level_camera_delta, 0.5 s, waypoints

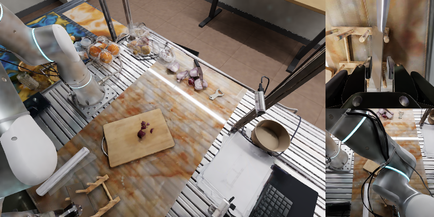R -323 664 -95, 0 100 0, -78 0 -62, 28. Camera 790, 0 89 46, 100 0 0

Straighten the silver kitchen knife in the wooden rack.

R506555503500500500499
